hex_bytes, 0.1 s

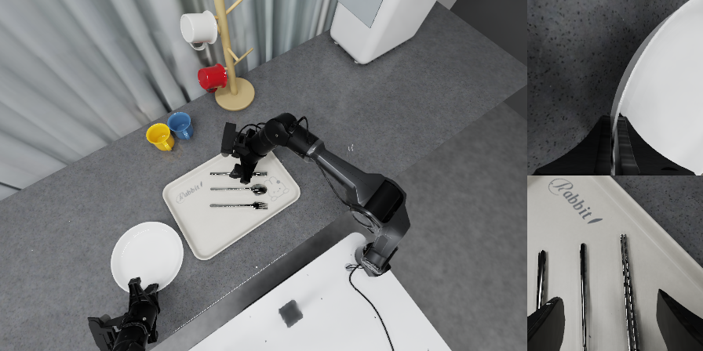R -85 655 282, -57 82 -6, 7 12 99, 62. L -288 687 -53, -17 82 55, -15 -57 81, 5. Camera 760, 0 93 36, 100 0 0

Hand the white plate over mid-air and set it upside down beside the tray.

8107D97CF83083E8375D57D986D8197CB7AA8D3FFF
